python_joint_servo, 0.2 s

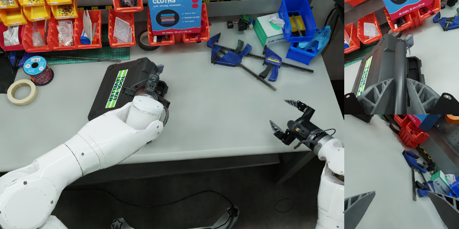R joints -94 -47 128 -102 -3 6 68, 491 -410 105, 83 36 -42, 55 -57 61, 84. L joints 128 66 -143 -101 -152 30 46, 569 50 219, 71 -4 -71, -33 -90 -28, 19. Camera 15 8 1124, 45 -3 -89, -11 -99 -2
right.servo_j([-1.641, -0.822, 2.236, -1.782, -0.059, 0.103, 1.185])
right.gripper.move(0.084)
left.servo_j([2.240, 1.153, -2.495, -1.756, -2.646, 0.527, 0.797])
left.gripper.move(0.019)

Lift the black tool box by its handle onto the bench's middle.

left.servo_j([2.184, 1.052, -2.488, -1.691, -2.576, 0.653, 0.712])
left.gripper.move(0.012)
